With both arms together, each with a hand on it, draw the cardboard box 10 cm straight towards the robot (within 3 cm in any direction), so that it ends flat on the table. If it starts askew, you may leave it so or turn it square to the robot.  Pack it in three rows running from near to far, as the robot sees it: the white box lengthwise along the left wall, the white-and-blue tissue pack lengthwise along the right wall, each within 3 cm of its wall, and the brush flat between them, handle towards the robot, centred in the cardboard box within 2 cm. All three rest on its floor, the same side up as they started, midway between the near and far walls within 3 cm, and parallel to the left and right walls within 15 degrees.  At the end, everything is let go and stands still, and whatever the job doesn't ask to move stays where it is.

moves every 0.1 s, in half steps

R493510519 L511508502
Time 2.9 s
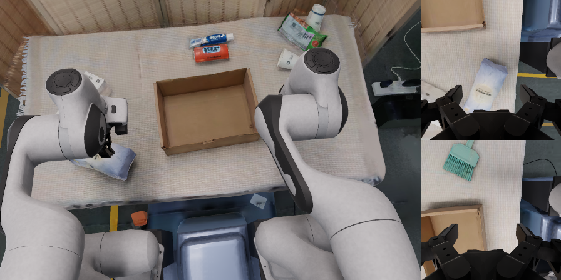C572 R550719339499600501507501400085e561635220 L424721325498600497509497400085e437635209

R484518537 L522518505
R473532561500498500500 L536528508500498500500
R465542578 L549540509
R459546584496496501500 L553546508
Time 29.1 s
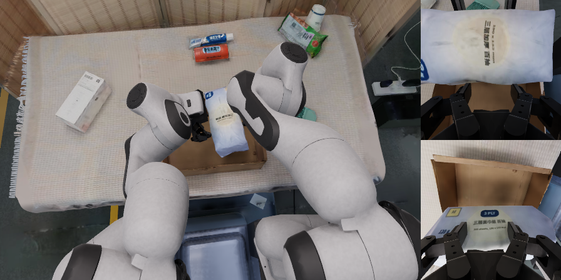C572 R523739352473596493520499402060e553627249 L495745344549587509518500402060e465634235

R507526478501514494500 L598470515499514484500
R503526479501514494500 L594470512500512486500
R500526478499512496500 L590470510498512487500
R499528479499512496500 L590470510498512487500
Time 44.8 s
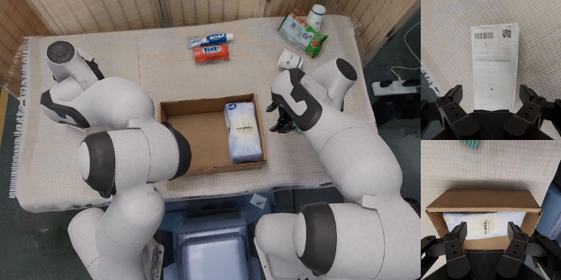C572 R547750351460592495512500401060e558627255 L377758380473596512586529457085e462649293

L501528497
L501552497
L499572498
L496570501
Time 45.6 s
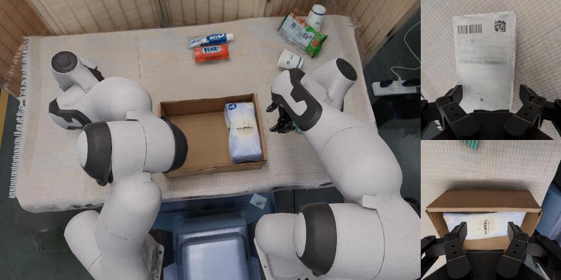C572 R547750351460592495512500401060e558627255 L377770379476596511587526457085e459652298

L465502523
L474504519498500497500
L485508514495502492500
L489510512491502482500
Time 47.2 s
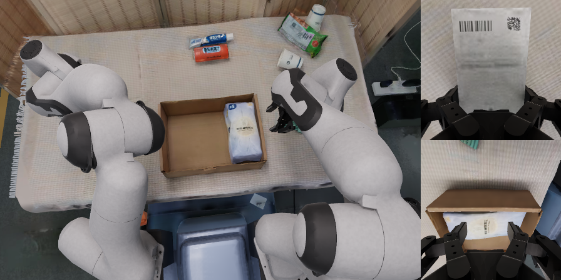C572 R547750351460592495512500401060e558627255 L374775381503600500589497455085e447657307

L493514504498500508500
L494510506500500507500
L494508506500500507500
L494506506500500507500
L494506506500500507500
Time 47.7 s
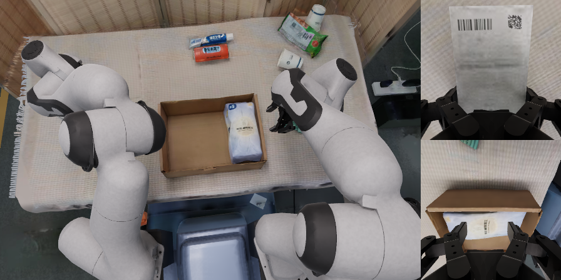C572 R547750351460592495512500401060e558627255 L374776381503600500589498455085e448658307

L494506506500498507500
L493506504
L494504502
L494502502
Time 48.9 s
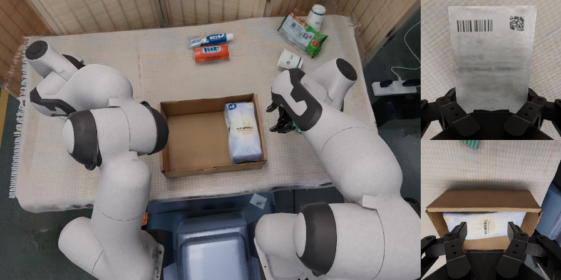C572 R547750351460592495512500401060e558627255 L373777382499600500590501456083e449659308

L502498499499502498460
L502498499499502498460
L503502498499502498460
L503502498499502498460
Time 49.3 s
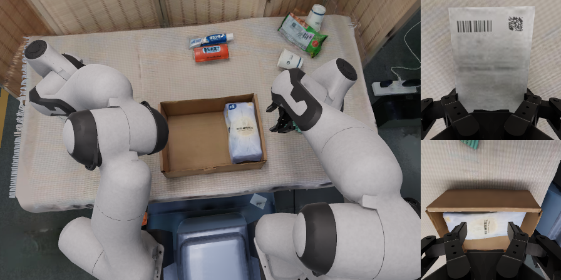C572 R547750351460592495512500401060e558627255 L373777382499600500590501456076e449659308

L503502498499502498460
L503502498
L503502498
L503502498
L503502498
L503478498
L503456498
L503412498
L503370498
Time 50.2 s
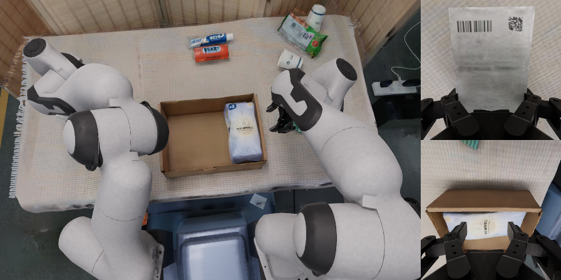C572 R547750351460592495512500401060e558627255 L372774381498600498589501455075e449658307

L508336502
L516318502504498495490e506424425
L518360498505496492490e500438438
L533368488505492492490
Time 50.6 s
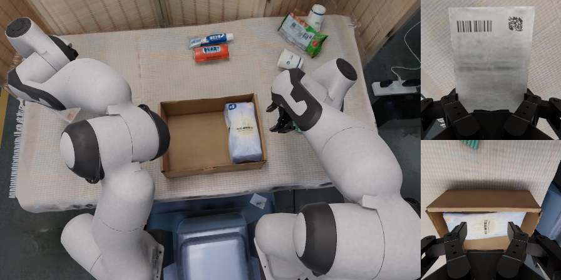C572 R547750351460592495512500401060e558627255 L372753383497600499589502454075e452651300

L545376478503490493490
L572402467501486494490
L592430459501484494490
L606462450502482492490
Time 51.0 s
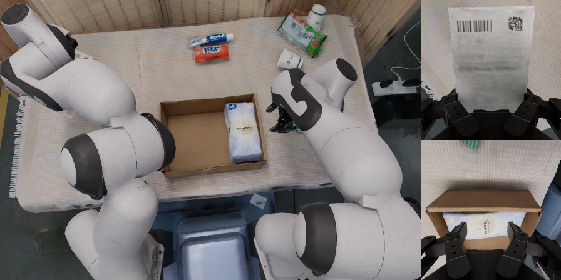C572 R547750351460592495512500401060e558627255 L379739381496600500591504458075e456646292

L610488442501482490490
L606502440501482490490
L602506440500480493490e538470420
L597508444501480494490e541476423
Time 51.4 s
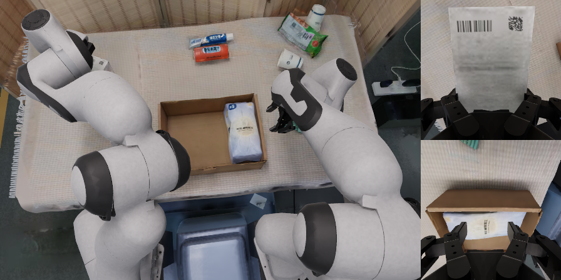C572 R547750351460592495512500401060e558627255 L394738375497600499594502465075e464643282

L596510446503480493490
L594512450504480495490
L592512451504478495490
L591512452503478498490
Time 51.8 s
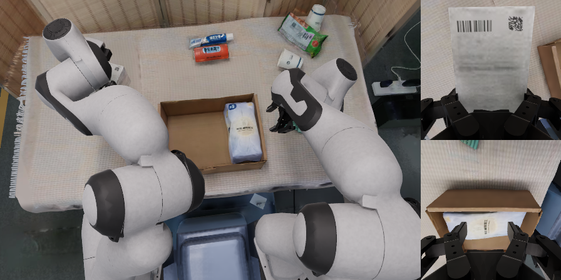C572 R547750351460592495512500401060e558627255 L409739369500600498596500472075e471641273

L588512452504478499490
L588512452503478501490
L587512450503478501490
L586512449502476499490
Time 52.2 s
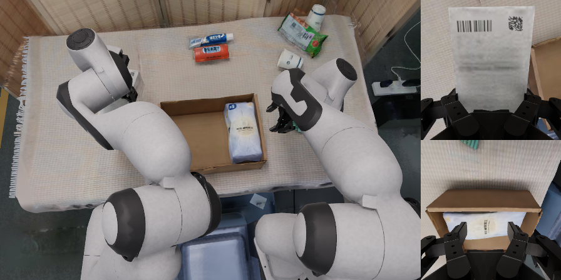C572 R547750351460592495512500401060e558627255 L423741364499600500598500480075e479643263

L586512446500476500490
L587510443500476500490
L587510443500478500490
L587510443500478500490
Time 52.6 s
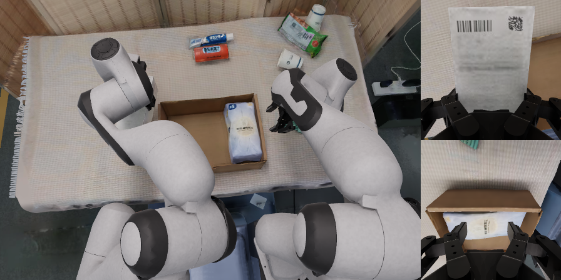C572 R547750351460592495512500401060e558627255 L437742359499600500599501488075e486647254

L585510444499478498490
L584508445499476498490
L584508445501476497490
L584508445501476497490
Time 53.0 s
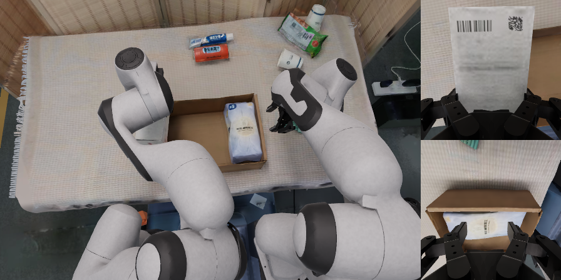C572 R547749351460592495512500401060e558627255 L451744353499600500600501496075e491651244

L578508447501478497490
L555506457499482498490e508516440
L544504462499484498490e505512449
L535504465501484497490
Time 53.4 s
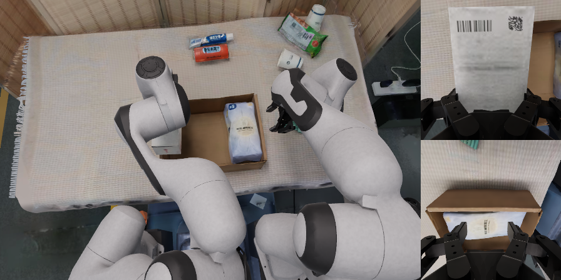C572 R547749351460592495512500401060e558627255 L462744349498600500600502502075e494655236

L533504466499484496490
L530504469499486496490
L525504469499486496490
L520504472499488496490
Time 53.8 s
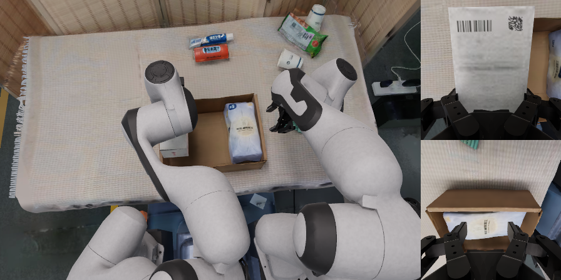C572 R547749351460592495512500401060e558627255 L467745346498600501600502505075e494656232

L517504475498488497490
L515504476497490495490
L514504477497490495490
L515504478498490494490
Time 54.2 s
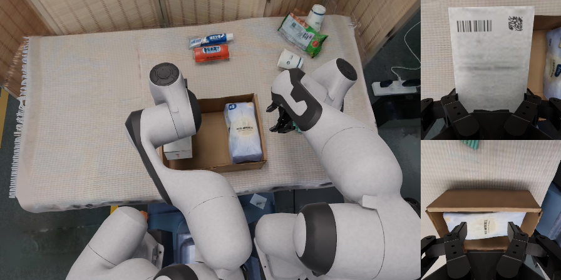C572 R547749351460592495512500401060e558627255 L469745345498600501600502507075e495657230

L510504479499490496490
L505504482498492497490
L501504483498492497490
L498504482498492497490
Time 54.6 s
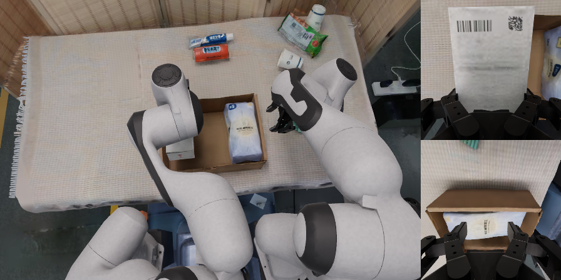C572 R547749351460592495512500401060e558627255 L471745345498600501600502508075e495657229

L497504485498492497490
L497504485498492497490
L497502485498494497490
L498500489
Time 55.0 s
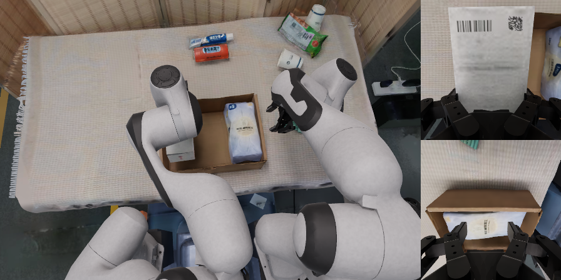C572 R547749351460592495512500401060e558627255 L470746343499600500599501511075e495657228

L500498493
hold
hold
hold
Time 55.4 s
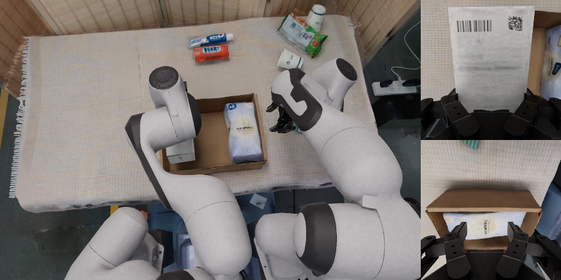C572 R547749351460592495512500401060e558627255 L470745342500600500599500511075e494657228

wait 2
R506504501504492499500 L499520503
R511506502506484498500 L499538503
R522512505512472497500 L499568503
R533518507516464495500 L496592505
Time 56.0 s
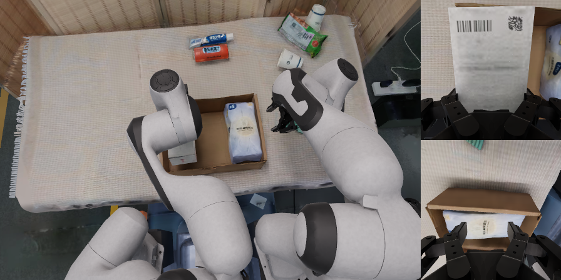C572 R548750351460592495520504402060e558627255 L471750342500600499599500512075e495658228

R530518506513470494500 L494578509
R534524509514468493500 L492582510
R537528512516462492500 L492584513
R532528512513468491500 L494570513502506499490
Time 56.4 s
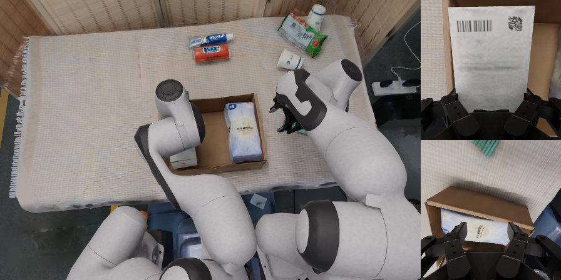C572 R552751350462592495536510407060e559627255 L471761341499600500599501514075e498660231

R536530515515464490500 L495576510501506497490
R540532517517460489500 L498580511501508497490
R544534519520454490500 L499574510501508497490
R548536521521450489500 L501568509501508497490
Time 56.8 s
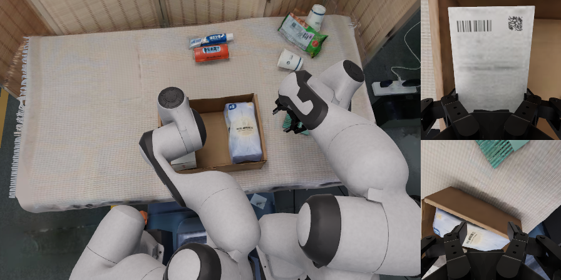C572 R556753351465594496554516418060e559627257 L470772341498600499599502514075e500662235

R548536521521448489500 L504544509499506496490
R548536521518446488500 L507524510501506494490
R548534521518446488500 L508510512501508494514
R547534524518446488500 L509506513501508494510
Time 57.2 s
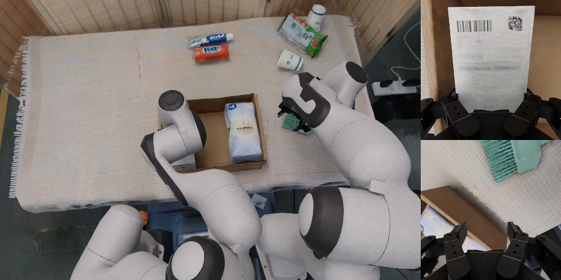C572 R563756352470595496574521436060e560627260 L469775341498600499599503514078e501663238

R547534524518446488485 L510490512501508494510
R545534525517446489485 L509476511501508494505
R545534525517446489487 L508476509501506502500
R545534525516444487500 L508480502497506509500
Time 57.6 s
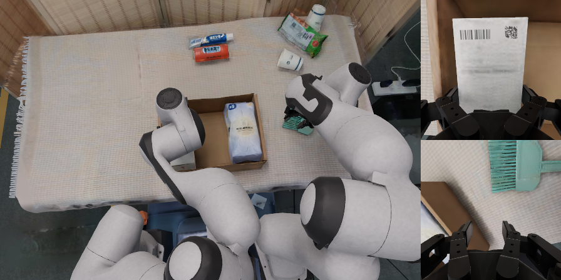C572 R569759353474596497589523460045e561627263 L469773343498600501599502513085e500662238

R546534527516444487500 L511486495495506522500
R545534525516444487500 L513488491492504532500
R545534525514444488500 L512488492492502539500
R547536524513444487500 L507490493492500543500
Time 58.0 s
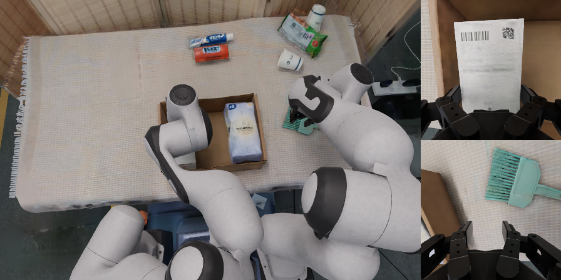C572 R575762354478597498597522487045e562627267 L470770343487599499599513511085e501664235

R548536526513444487500 L503494493495500539500
R548536526513444487500 L498498494494500535500
R548534526513444487500 L485504491495500525500
R548534526511444488500 L472506490495500518500
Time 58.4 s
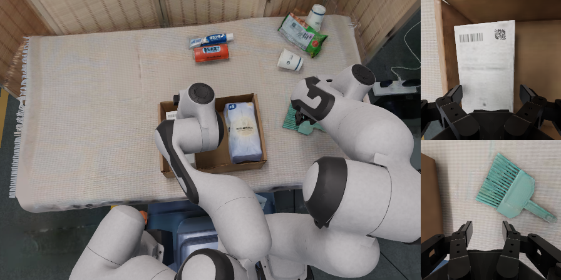C572 R581766355482598498597518515045e563628271 L471768344476597499596524511085e504669233

R547534524510444486500 L463508488496498512500
R550534525510444486500 L460508486495498510500
R550534525510442486500 L464508485495500510500
R551534524508442487500 L471506488495500508500
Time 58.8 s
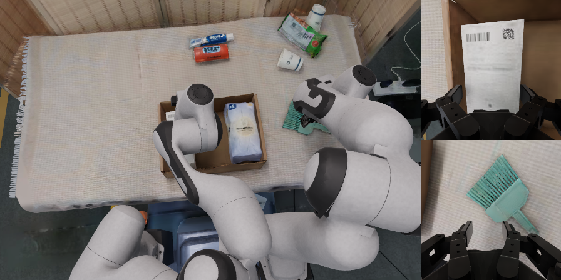C572 R586769356487599499590513542045e564629275 L468769343474597498596526512085e504670232

R551534524508442487500 L475506490495502508500
R553534523507444486500 L475506490495502508500
R554534524507444486500 L476506489495502508500
R553534523506444487500 L476506489495502508500
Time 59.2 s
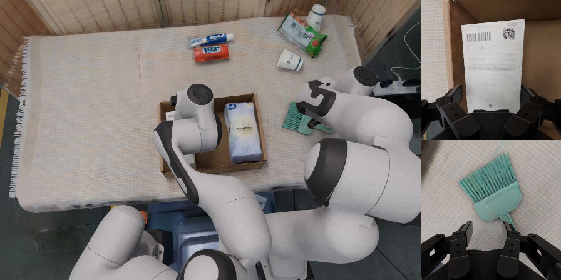C572 R592772357491600499575507566045e565630279 L468769343474596498596526511085e504670232

R549534523506446487500 L477506491495502508500
R546530523504452488500 L480506492497500507500
R540528521505458490500 L487506494
R530522521503470491500 L493506497
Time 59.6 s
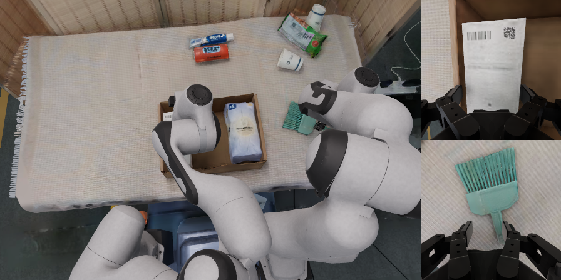C572 R597774358495600499558504581045e566631282 L466769342471596497595529511085e504670232

R528520520503474491500 L497506499
R525520520502476492500 L499506498
R525520520502474492500 L499504498
R528522520505474492500
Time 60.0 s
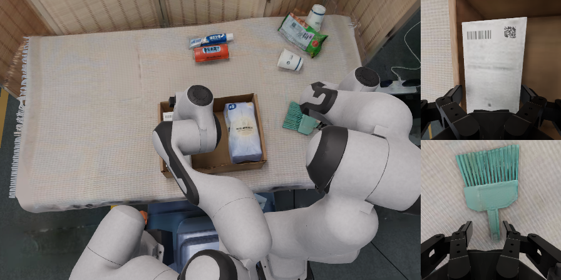C572 R600776359497600499549503587045e567632284 L465769342471596497595530511085e505671232

R526522519505476492500
R521518517503484493500
R514516517501490494500
R509512518501494494500
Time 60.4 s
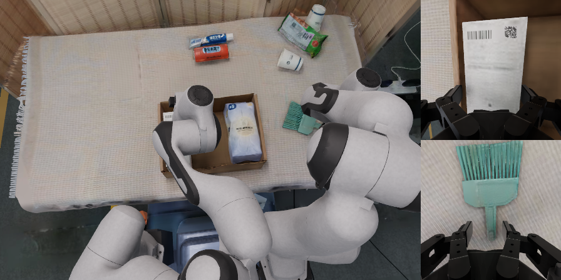C572 R602777359498600499543502590045e567633285 L465769342470595497595530511085e505671232

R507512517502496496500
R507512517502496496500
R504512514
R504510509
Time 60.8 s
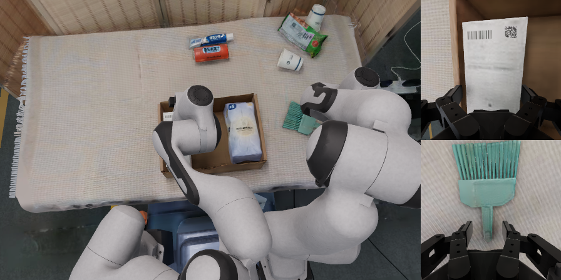C572 R602778360499600500541501591045e567633287 L465769342470595497595530511085e505671232

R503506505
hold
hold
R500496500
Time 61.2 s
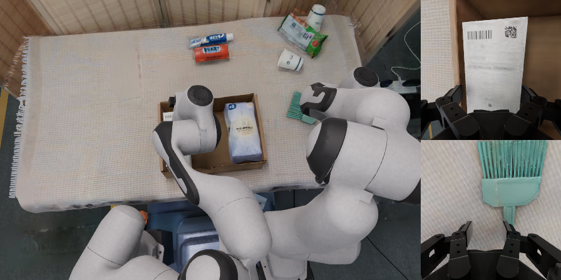C572 R603778361500600500541500591045e568634288 L465769342470595497595530511085e505671232

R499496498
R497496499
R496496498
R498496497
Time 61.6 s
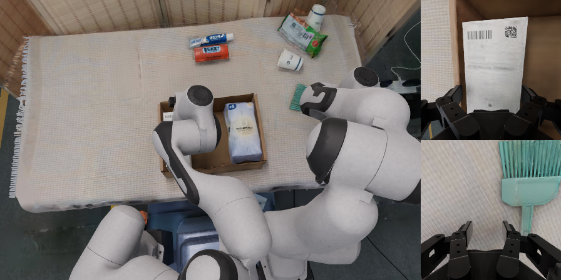C572 R603778361500600500541500591045e568634288 L465769342470595497595530511085e505671232

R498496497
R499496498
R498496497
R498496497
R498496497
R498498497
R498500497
